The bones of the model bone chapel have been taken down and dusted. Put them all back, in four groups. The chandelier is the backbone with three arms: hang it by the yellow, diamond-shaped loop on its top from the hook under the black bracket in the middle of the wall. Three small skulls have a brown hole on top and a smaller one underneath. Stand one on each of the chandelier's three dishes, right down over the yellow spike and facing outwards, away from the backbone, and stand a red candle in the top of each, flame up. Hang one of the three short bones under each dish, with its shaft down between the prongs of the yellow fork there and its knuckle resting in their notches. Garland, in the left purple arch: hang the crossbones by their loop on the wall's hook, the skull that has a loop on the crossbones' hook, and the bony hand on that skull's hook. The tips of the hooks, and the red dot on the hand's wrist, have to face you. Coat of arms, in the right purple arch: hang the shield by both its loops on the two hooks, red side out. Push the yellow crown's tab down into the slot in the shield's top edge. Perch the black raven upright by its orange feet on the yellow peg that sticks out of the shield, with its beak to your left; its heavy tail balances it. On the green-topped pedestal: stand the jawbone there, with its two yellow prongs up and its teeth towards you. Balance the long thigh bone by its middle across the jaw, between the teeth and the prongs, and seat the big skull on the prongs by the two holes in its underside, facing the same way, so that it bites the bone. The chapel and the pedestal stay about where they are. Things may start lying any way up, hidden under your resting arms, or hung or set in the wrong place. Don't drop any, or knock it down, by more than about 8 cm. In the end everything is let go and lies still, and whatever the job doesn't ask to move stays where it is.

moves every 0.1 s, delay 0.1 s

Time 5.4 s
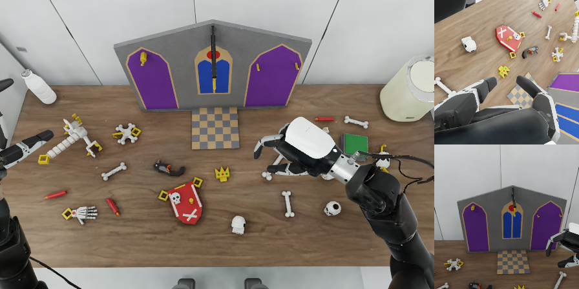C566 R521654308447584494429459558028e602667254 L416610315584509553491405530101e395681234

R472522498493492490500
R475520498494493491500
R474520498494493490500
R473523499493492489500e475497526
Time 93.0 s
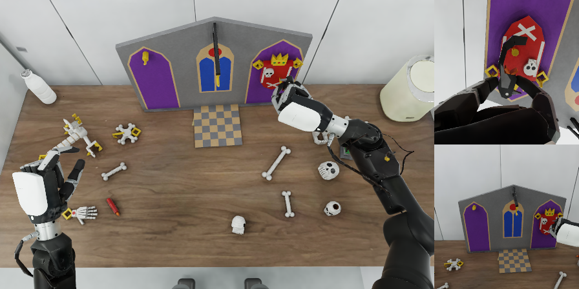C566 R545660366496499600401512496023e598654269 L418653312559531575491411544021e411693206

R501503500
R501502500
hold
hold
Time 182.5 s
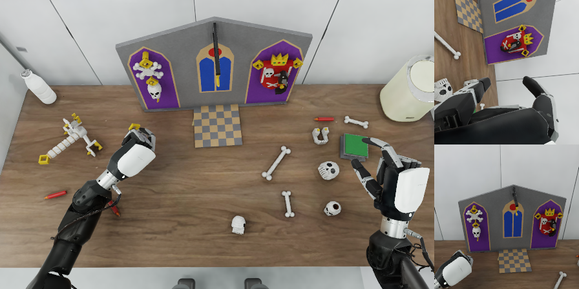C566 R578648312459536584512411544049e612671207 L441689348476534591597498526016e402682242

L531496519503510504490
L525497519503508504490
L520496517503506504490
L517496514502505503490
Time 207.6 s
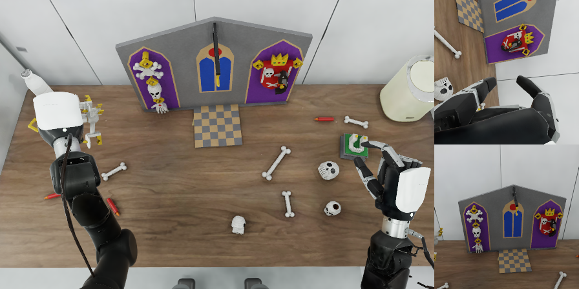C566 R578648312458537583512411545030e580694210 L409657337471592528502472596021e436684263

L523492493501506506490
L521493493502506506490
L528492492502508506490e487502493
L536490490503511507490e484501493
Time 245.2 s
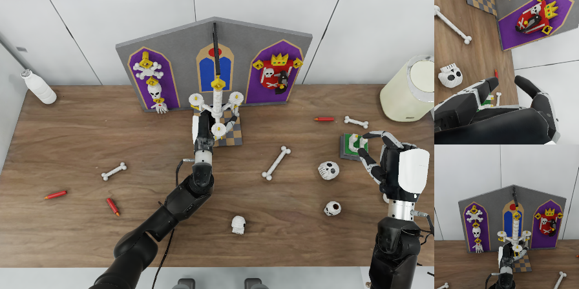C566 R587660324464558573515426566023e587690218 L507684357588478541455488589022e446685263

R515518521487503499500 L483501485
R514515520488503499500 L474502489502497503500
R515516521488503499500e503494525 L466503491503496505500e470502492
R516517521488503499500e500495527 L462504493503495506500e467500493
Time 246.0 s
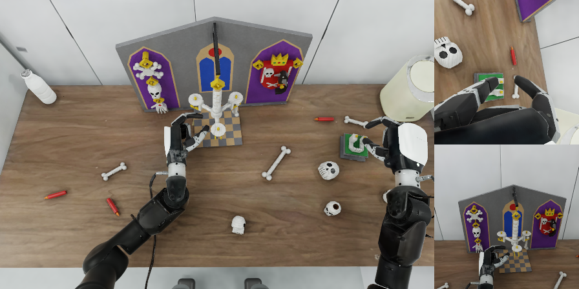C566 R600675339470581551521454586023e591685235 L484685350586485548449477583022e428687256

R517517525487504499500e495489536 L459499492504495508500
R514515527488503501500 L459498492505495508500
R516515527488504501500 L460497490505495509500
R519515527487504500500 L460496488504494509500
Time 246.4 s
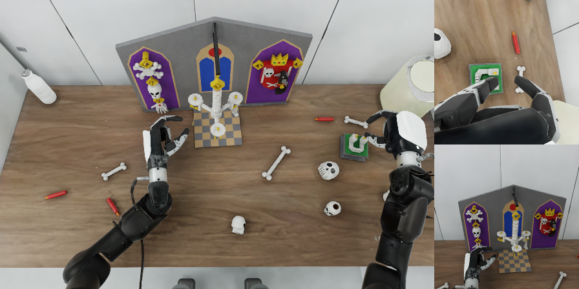C566 R606683348474589537525470592023e592680247 L470684348584491553447466578022e417686251

R518516526487504500500e496479538 L461495488504494509500
R516515525487504499500e494478538 L462494487504495510500
R511514525488503501500 L462492486505495511500e477497478
R511514525489502501500 L462491485505495511500e478498477
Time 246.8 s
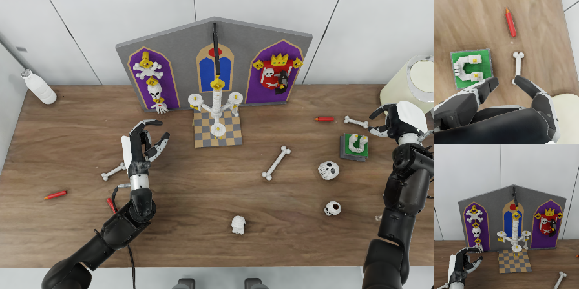C566 R613691356476595521530487594023e592672259 L456682343581498558448454572022e408684245

R511511520490502500500 L463492483504495510500
R509508515491502499500 L464492482504495511500
R507507513492501499500 L465489482504496511500
R503503509496500500500 L466486481505496512500
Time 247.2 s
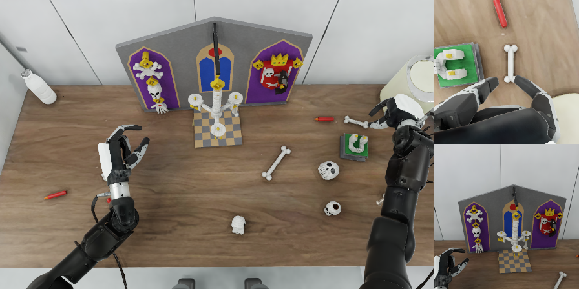C566 R617697362476597509533499595023e592663268 L443679337578506563451443566022e399682237

R501499504 L467483480505495513500e479491475
R501497502 L470484481505496513500e483493474
L472484479504496512500
L472483478504496513500
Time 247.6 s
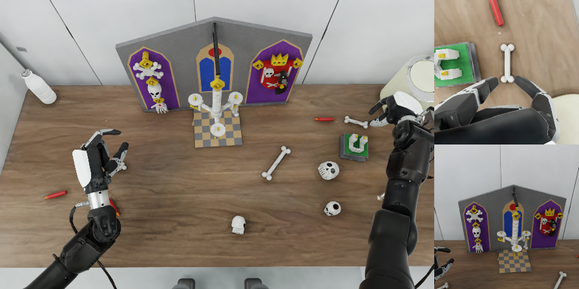C566 R617697363476597508533500595023e591660271 L432672330572514568458431559022e391678230

L477483480504497512500
Re495502502 L479480480505498513500e484488477
Re495502502 L481478478505498515500e486489474
R497500501 L483482481504498512500
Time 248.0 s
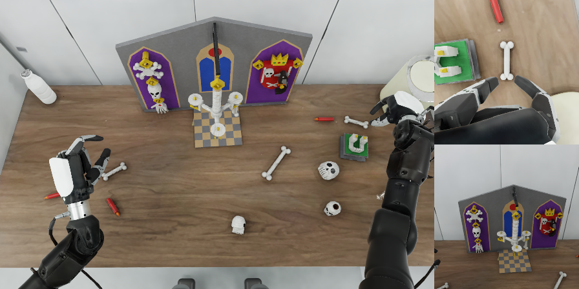C566 R618696363478597508532499595023e591660271 L424664323567522571470420552022e385673222

R497502500 L487485482503498510500
R498502499 L491486484503499510500
L494486486503499509500e495494484
L494487489503499507500e499499485
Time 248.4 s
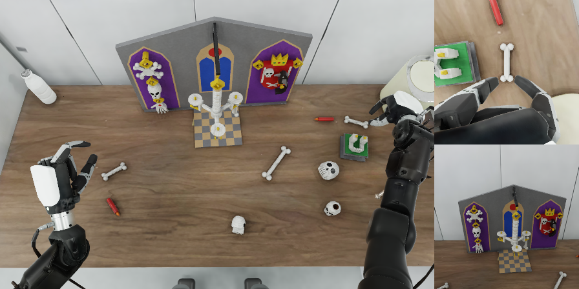C566 R617697363476597508532500595023e590661271 L420659317562527574481414548022e381669216

L495492492502499504500
L496495493501500504500
L499495494501500504500
L499492494501500504500e502502492
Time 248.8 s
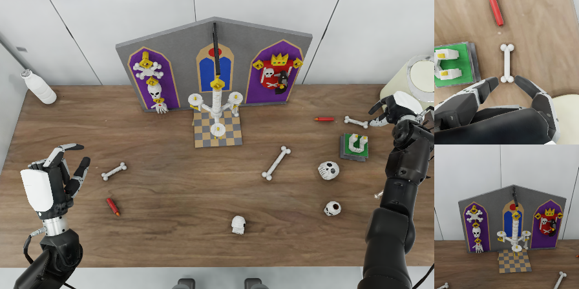C566 R617697363476597508532500595023e590661271 L418656314560529575485413546022e380668212

L499492495501500504500e503504491
L497492494502500503500
L499495494502500503500
L500497496
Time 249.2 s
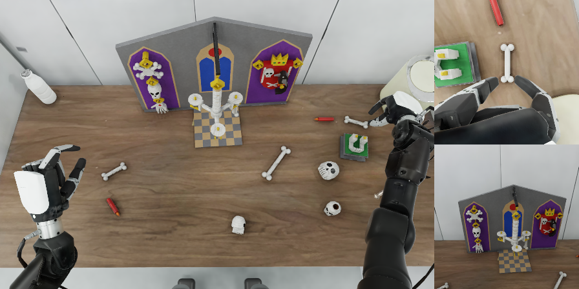C566 R617697363476597508532500595023e590661271 L418654312559531575489411545022e380668210

L500498498e503503497
L500498500e503504498
L500498500
hold
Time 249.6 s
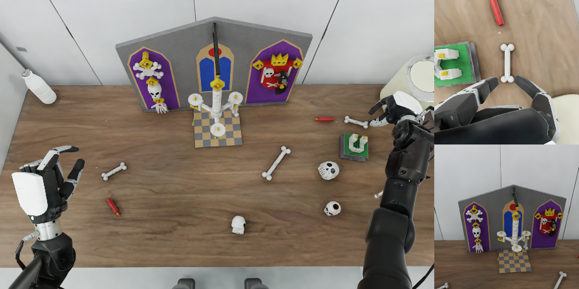C566 R617697363476597508532500595023e590661271 L417653312558531575490411544022e380668209

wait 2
R498510500
R497518500
R496519500
R496521498
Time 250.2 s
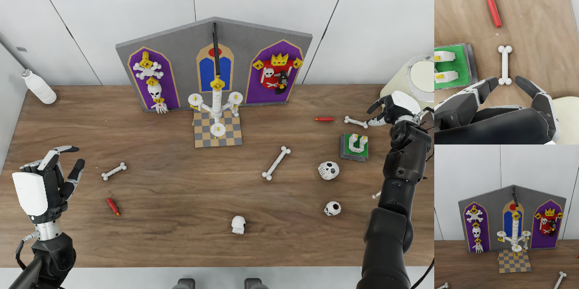C566 R616700364476597509532499595022e589661271 L418653312558531575490411544022e380668209

R497517500
R496514501
R497510501
R498508501
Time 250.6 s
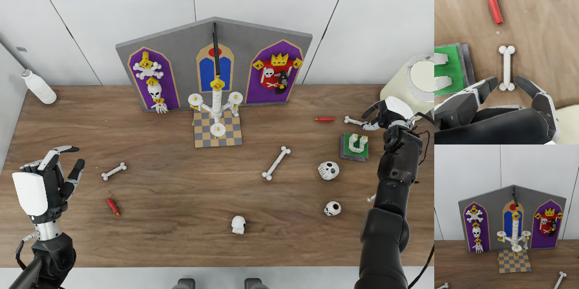C566 R615705363476597508532500595022e588662272 L418653312558531575490411544022e380668209

R499508501
R498508501
R497509501
R497507501
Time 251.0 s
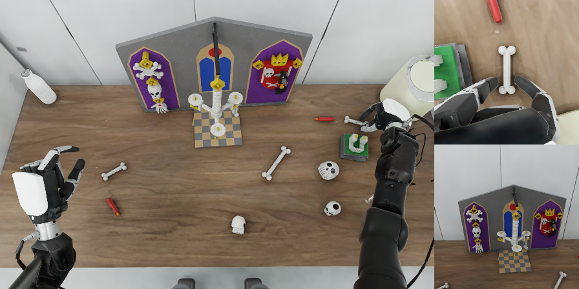C566 R615708364476597508532500595022e587662272 L418653312558531575490411544022e380668209

R498504500
hold
hold
hold
R499501500500500500479
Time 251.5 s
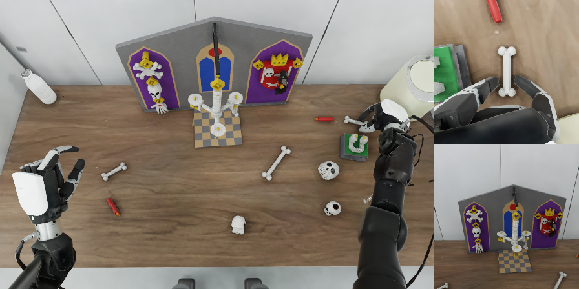C566 R614708364476597508533500595022e587662272 L418653312558531575490411544022e380668209

R499501500500500500479
hold
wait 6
R501487500
R502475498499501500497
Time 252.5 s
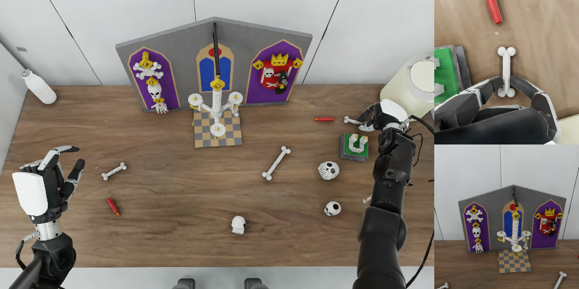C566 R614708363475597507532501595008e587662272 L418653312558531575490411544022e380668209

R498457505506501501497
R496446512513501502497
R484445516517498503497
R475450516517496504497
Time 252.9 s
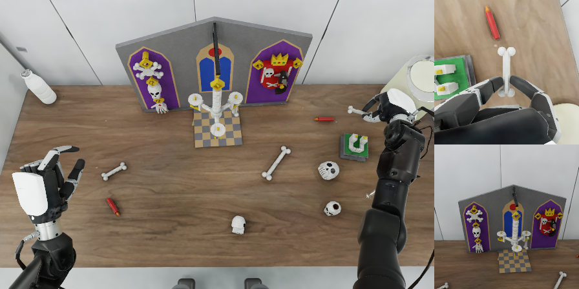C566 R611690367474595519532490594008e586664271 L418653312558531575490411544022e380668209

R463457514516494504497
R458460513516493504497
R455460512516493503497
R455461511515493503497
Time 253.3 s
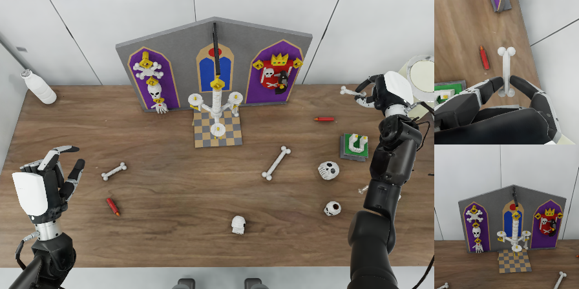C566 R596675373468588536525472593008e581667271 L418653312558531575490411544022e380668209

R453461509515492503497
R452462507515492503497
R451461505515492504497
R451462503515492504497
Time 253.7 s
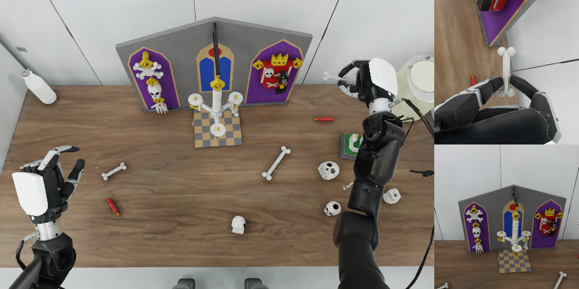C566 R579662375461579548517455588008e574670272 L418653312558531575490411544022e380668209

R451461501515493504497e471506504
R452459500516493504497e471505504
R452458498516493505497
R454458496516493505497
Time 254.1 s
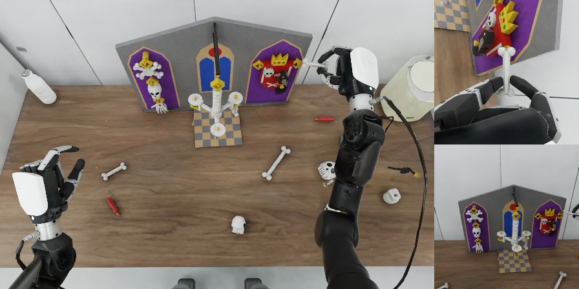C566 R561648376453566558512440579008e564672273 L418653312558531575490411544022e380668209

R455457493516494506497
R455457491516494506497
R455456488516494507497
R456456487516493507497
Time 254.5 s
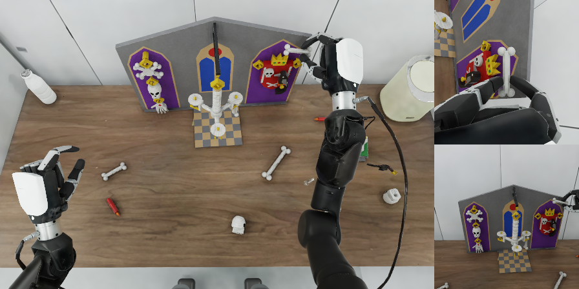C566 R546633373445549567513426566008e554673274 L418653312558531575490411544022e380668209

R457456484516493508497
R458456482516494508497
R460456480516495509497
R460455478515494510497
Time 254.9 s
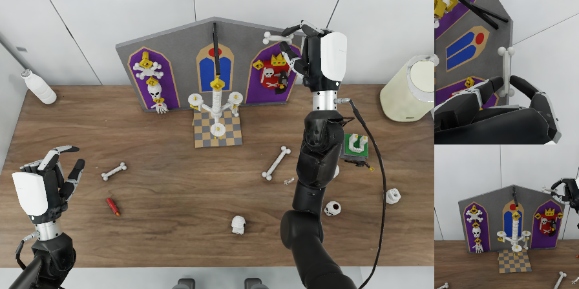C566 R531617367436529571517415550008e544673274 L418653312558531575490411544022e380668209

R462456475515494511497e477497499
R463456473516494512497e480497498
R464458471515494512497
R464460470513493513497
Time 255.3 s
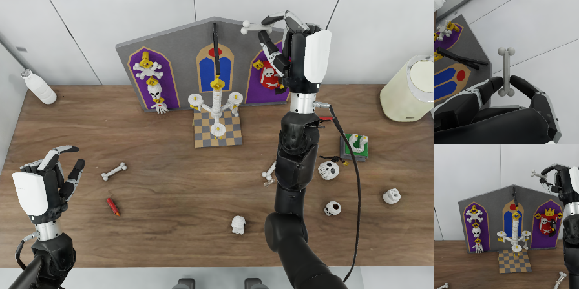C566 R518601358429504570527410533008e535672273 L418653312558531575490411544023e380668209

R465461468513492515497
R465463467513492516497e478495496
R473474475509493513497e490497498
R480486485504495507497
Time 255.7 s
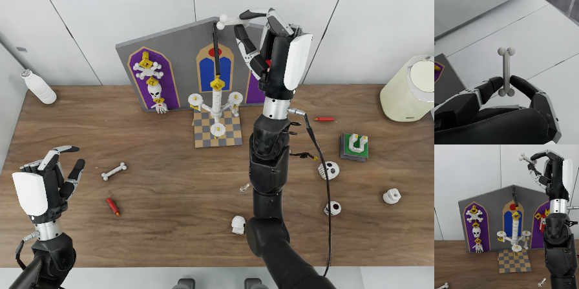C566 R505588347424479562542412522008e526671271 L418653312558531575490411544023e380668209

R488492491502497505497
R493494494501498505497e505500503
R494494495501498504497e511500505
R493496496502498501497
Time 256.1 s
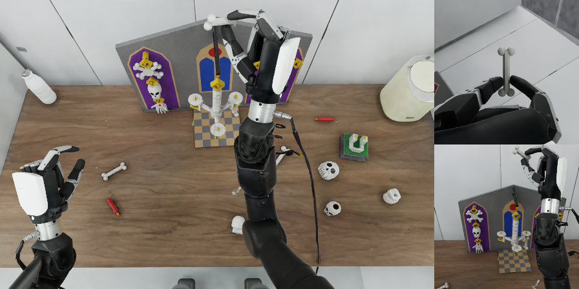C566 R502586344424472559548415521008e525670271 L418653312558531575490411544023e380668209

R495496495502498502497
R495495495501498503497
R495496496501498503497e507498504
R496497497e509499505
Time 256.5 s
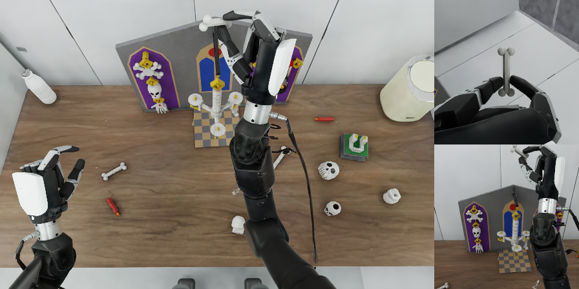C566 R500584342424468556551417521008e526670272 L418653312558531575490411544023e380668209

R498499500
hold
R501500502
hold
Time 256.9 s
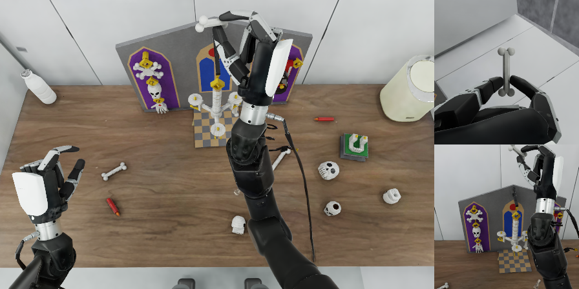C566 R500584342424468556550416520008e528670272 L418653312558531575490411544023e380668209

R501500501
hold
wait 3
R488496492501496507497
R476492485501492514497
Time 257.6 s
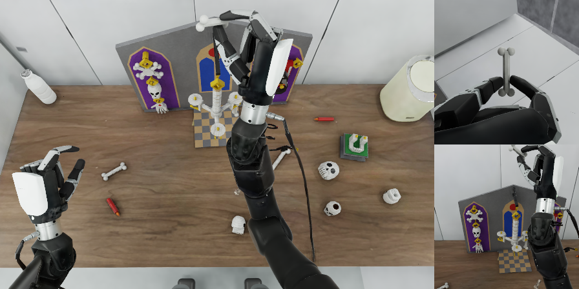C566 R500583341424465556553417520008e526670272 L418653312558531575490411544023e380668209

R476494487500493510497
R470500490497491510497e487496497
R468505493495490513497e487496496
R462515499492490510497
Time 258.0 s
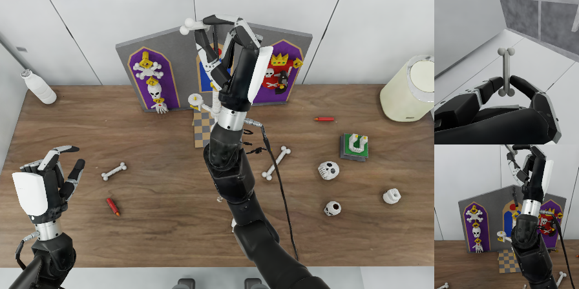C566 R491583338426453548564429529008e519668270 L418653312558531575490411544023e380668209

R458518500491489507497
R468517501492491506497
R472520504492493503497
R473524507490494501497
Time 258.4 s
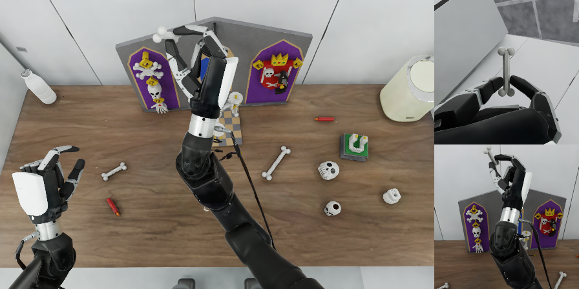C566 R479589339425450544566440545008e515668268 L418653312558531575490411544023e380668209

R472528509489494500497
R475530509489495500497
R477531510490495499497
R478532510490496498497
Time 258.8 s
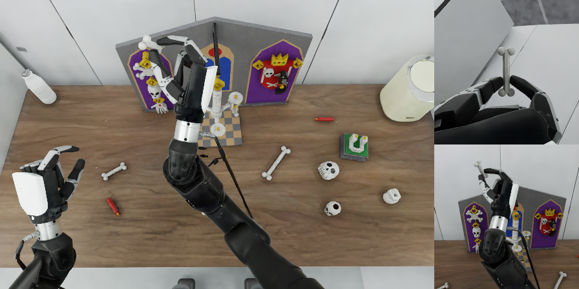C566 R470600343422456545563449559008e515667268 L418653312558531575490411544023e380668209

R487520506493498499497
R488522505493498499497
R487528507491497499497e504501501
R485534509490497498497e503502501
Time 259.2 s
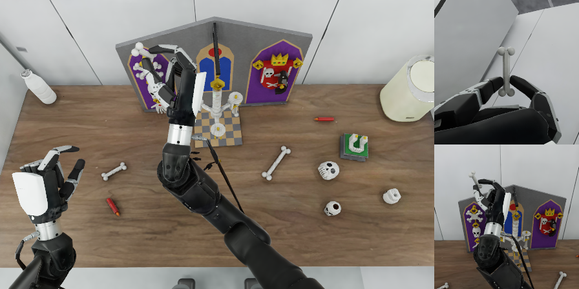C566 R464610346420461546560456567008e515667268 L418653312558531575490411544023e380668209

R490524506494499497497
R491525505493498497497
R489531506491497498497
R486538507489497498497
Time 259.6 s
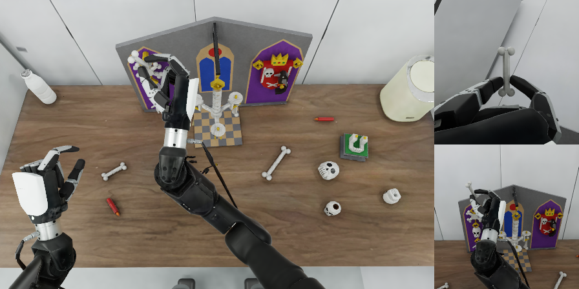C566 R460619349418469548557461573008e515668268 L418653312558531575490411544023e380668209

R489526504492498498497e502500501
R490525501493499497497
R490529502492498497497
R489536503490497497497
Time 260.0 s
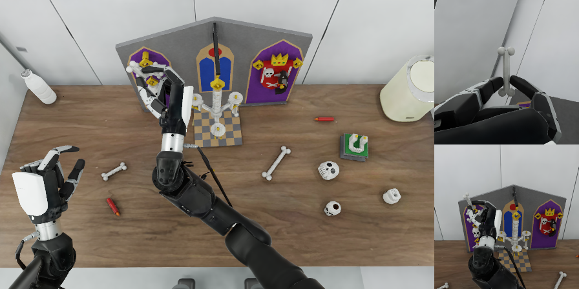C566 R456630350416476548554468578008e515669268 L418653312558531575490411544023e380668209

R492527502493498498497
R492527500493499498497
R490532500491498498497e501501499
R489538500489497497497
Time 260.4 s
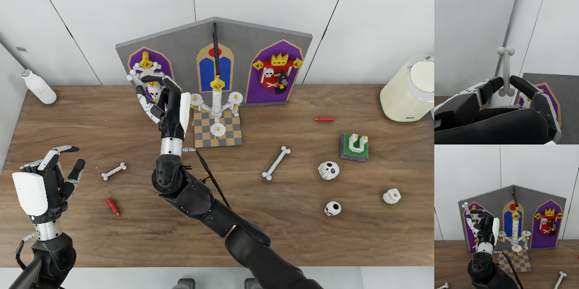C566 R453641351414484548551477583008e515669267 L418653312558531575490411544023e380668209

R494525500494499497497
R495526499493499497497
R492532497491498497497
R491540496489497497497
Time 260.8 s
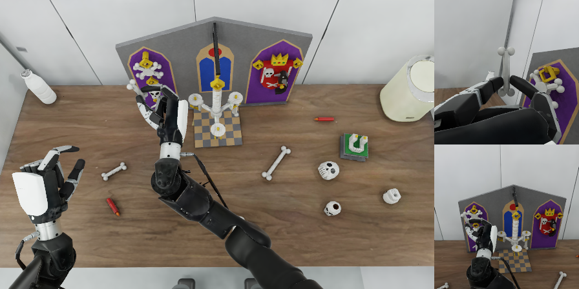C566 R451652351412492547548484586008e515670266 L418653312558531575490411544023e380668209

R495527497493499498497
R496527497493499498497
R494532496492498498497
R494538495490497497497
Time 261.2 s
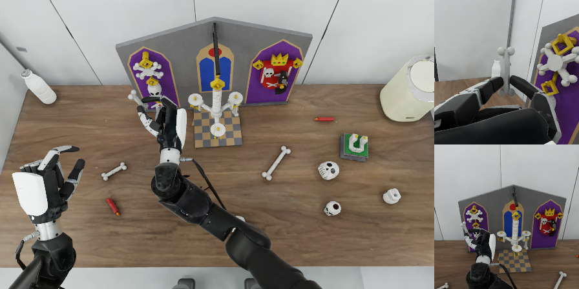C566 R449663351411499546546492588008e516671265 L418653312558531575490411544023e380668209

R499540498490497498497
R503539500491498499497e508503502
R504527501494500499497e508500505
R513517509499501499497
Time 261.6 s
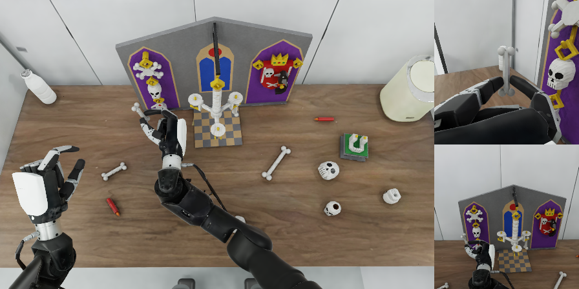C566 R449678350410507543543504590008e517672265 L418653312558531575490411544023e380668209

R519511516501501502497
R525508521502501505497
R530507524502502506497
R531504525503502507497
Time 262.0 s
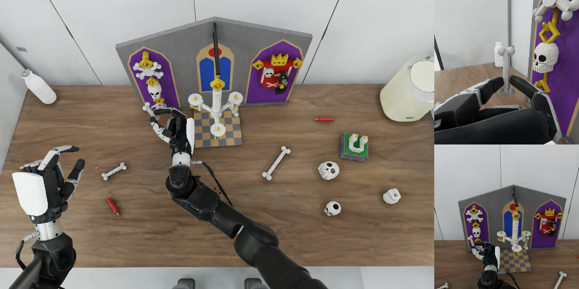C566 R456680356410501543543503590008e522672268 L418653312558531575490411544023e380668209

R531502525504502507497e515495512
R521501517503501504497e510495510
R519500511503501501497
R518500507503500502497
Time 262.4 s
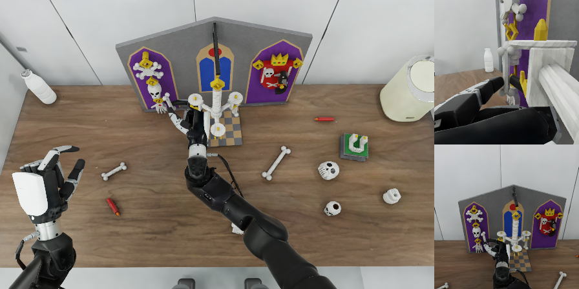C566 R466681363411494546545503589008e527672271 L418653312558531575490411544023e380668209

R518500505503500504497
R516502505502501503497
R513504500
R510502496
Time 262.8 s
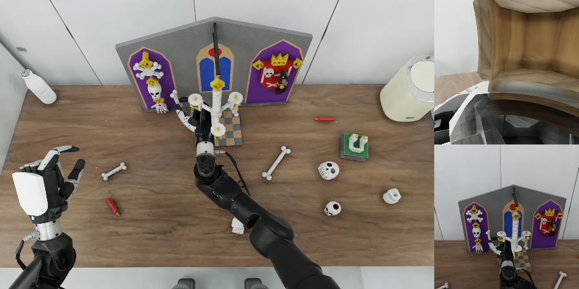C566 R470680364411489545545501589008e530673271 L418653312558531575490411544023e380668209

R509502495
R509501496
R508501495500500499497e514504500
R508501495e514503501
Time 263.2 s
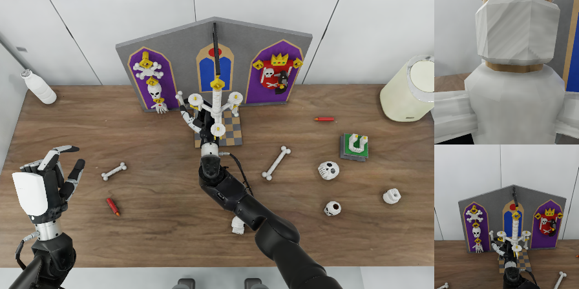C566 R474680363412489546546502589008e534674270 L418653312558531575490411544023e380668209

R507501495
R504501497
R502502498
R501502498
